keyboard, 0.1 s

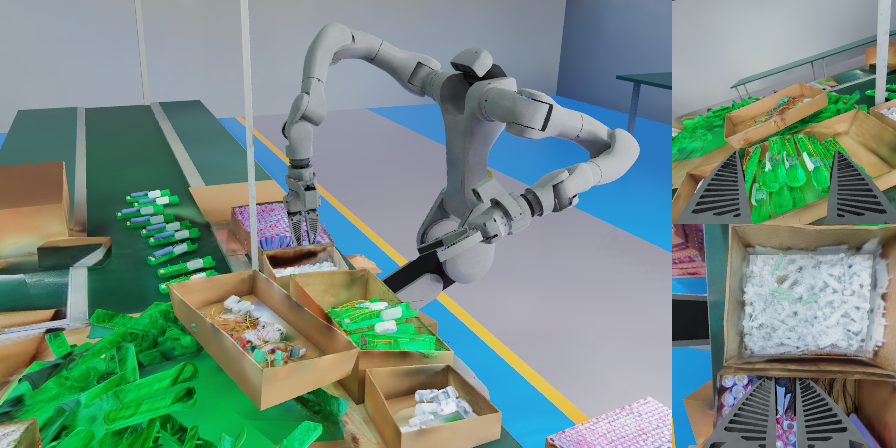R -87 744 1855, 5 100 2, -95 5 -32, 23. L 212 592 1435, -89 35 -30, -21 28 94, 119. Camera 818, 0 34 94, 100 0 0

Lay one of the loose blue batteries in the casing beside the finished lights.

R> f2 z2
